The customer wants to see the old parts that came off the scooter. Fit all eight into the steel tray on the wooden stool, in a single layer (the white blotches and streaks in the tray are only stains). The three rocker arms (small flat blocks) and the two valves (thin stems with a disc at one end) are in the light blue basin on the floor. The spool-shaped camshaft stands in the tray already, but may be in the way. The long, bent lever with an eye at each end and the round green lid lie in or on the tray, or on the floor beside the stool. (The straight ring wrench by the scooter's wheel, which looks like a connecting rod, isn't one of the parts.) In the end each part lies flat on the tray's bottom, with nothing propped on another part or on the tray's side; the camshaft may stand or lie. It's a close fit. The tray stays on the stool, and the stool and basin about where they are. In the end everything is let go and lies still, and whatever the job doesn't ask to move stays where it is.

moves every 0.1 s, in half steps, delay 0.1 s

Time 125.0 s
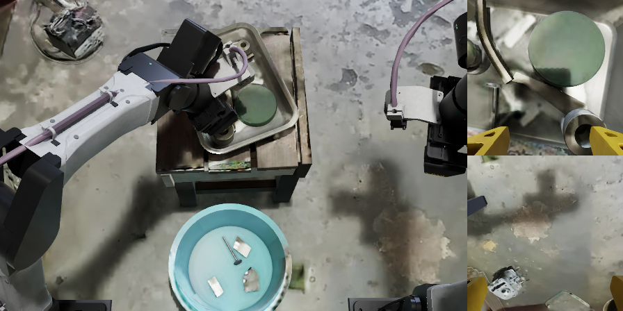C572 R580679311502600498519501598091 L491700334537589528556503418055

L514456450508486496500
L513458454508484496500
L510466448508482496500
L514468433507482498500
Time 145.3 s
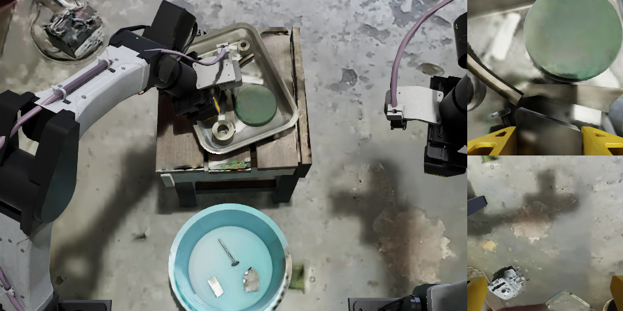C572 R580679311502600498519501598091 L488710343551585511520501402042

L503494499
L503494499
L503494499
L503494499
L503494499
L503494499
L502494501
L502494501
L502494501
L502500501
L502506501
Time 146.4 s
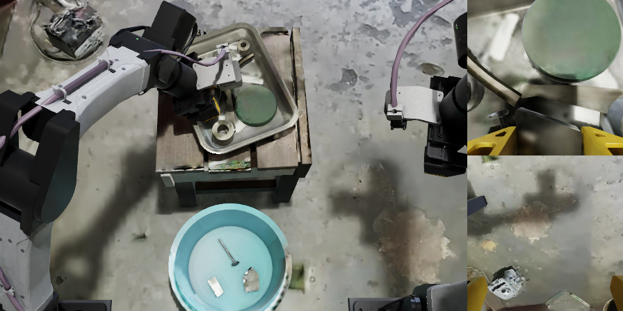C572 R580679311502600498519501598091 L488710343552585511520500402042

L502506501
L500510500
L500514500
L500516500
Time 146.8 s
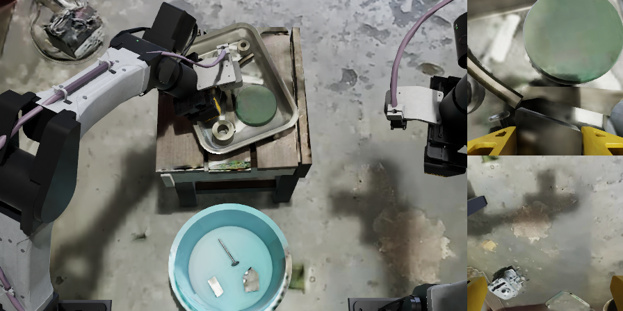C572 R580679311502600498519501598091 L488710343552584512520501402042

L501520498
L499524497
L499524496
L498520495
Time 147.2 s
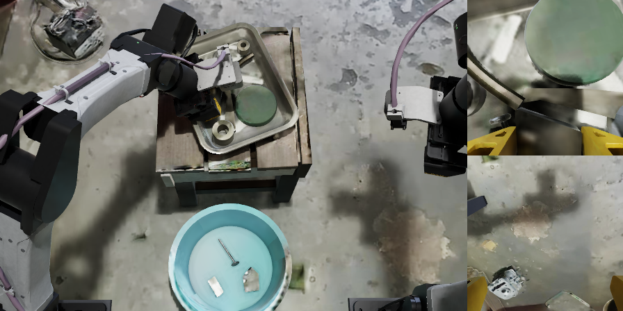C572 R580679311502600498519501598091 L489711343553584512520502402042

L499516497
L499512497
L499512497
L498512499
L499512497
L499512497
L498512499
L499512497
L498512499
L499512497
L498512499
L499512497
L500512500
L499512497
L498512499
L498512499
L498512499
L501512498
L498512499
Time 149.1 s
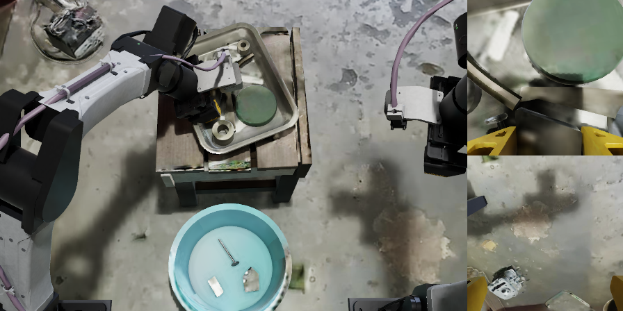C572 R580679311502600498519501598091 L488712343553584512520502402042

L500510500
L500508500
L500506500
L500506500
L500506500497500501514
L500506500497500501508
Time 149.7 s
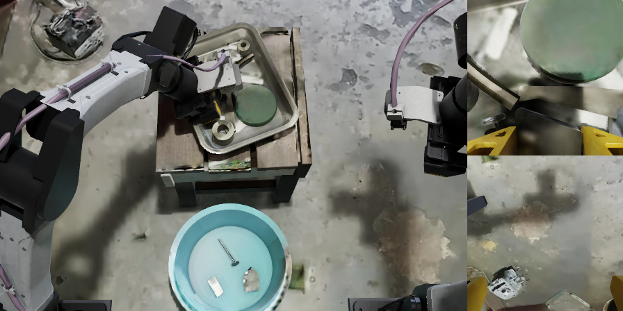C572 R580679311502600498519501598091 L488713343552584512520501402042

L500506500497502501506
L499506502
L499506502
L501502504
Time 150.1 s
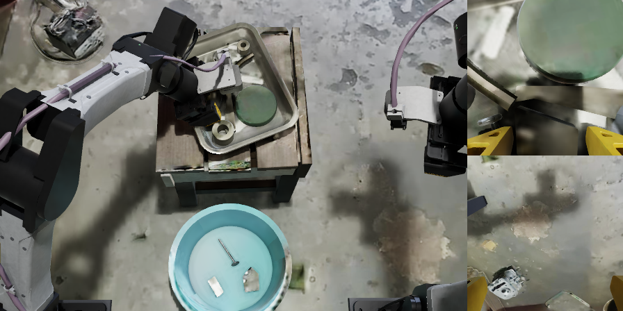C572 R580679311502600498519501598091 L488714343553584510520500402050

L501500504
L501500504
L500500506
L502488507504500499500
L503474510507500498500
L504462512510500497500
L503450514512500496500
L505432517515500493500
L506414519520500492500
L506396500518508498500
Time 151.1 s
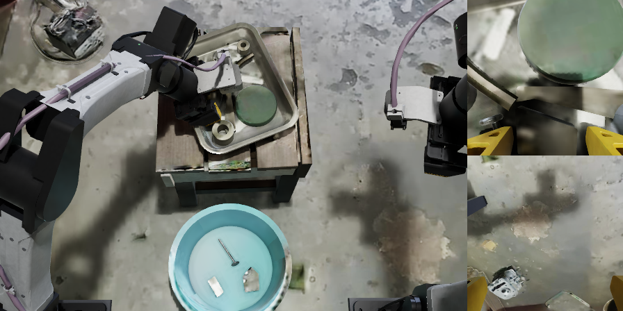C572 R580679311502600498519501598091 L489712343553584512520501402050

L504388482514516503500
L505404457512522507500
L511416453518524504500
L507432439517524506500
